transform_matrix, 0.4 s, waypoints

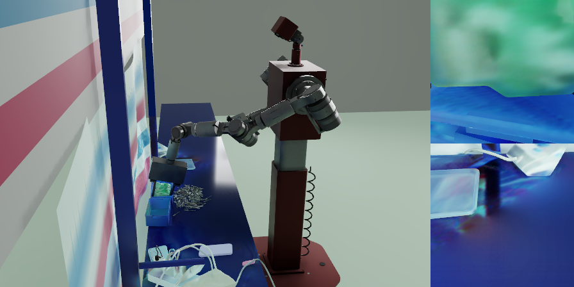R 286 -386 144, 93 0 -37, -1 -100 -3, 74. L 581 141 44, 25 -13 -96, -97 -4 -24, 66. Camera 518 1777 866, -9 -93 -34, -100 10 0
right matrix: 0.370 -0.010 0.929 0.286 -0.032 -0.999 0.001 -0.386 0.928 -0.030 -0.370 0.144; gripper: 0.074
left matrix: 0.007 -0.969 0.245 0.581 -0.991 -0.039 -0.127 0.141 0.133 -0.242 -0.961 0.044; gripper: 0.066

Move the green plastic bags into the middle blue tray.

right matrix: 0.371 -0.010 0.929 0.286 -0.031 -1.000 0.002 -0.386 0.928 -0.030 -0.371 0.144
left matrix: 0.007 -0.969 0.245 0.579 -0.991 -0.039 -0.127 0.141 0.133 -0.242 -0.961 0.053; gripper: 0.064
